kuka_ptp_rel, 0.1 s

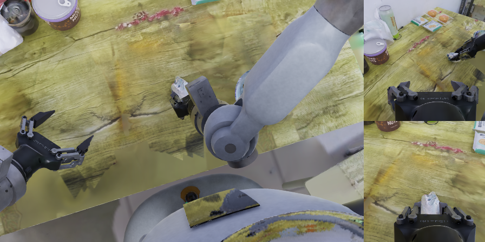R joints -166 -74 69 118 118 32 63, 356 -42 17, 56 12 -82, 22 -98 0, 37. L joints -26 14 100 -134 -53 21 10, 313 191 166, 45 -54 -71, -77 -64 0, 91. Camera 101 36 1003, 18 -6 -98, -30 -95 0

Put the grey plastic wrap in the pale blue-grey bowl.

R: PTP_REL {A1 0.30, A2 0.29, A3 0.02, A4 0.51, A5 -0.05, A6 -0.03, A7 0.17}
R: GRIP(31.6)
L: GRIP(92.0)
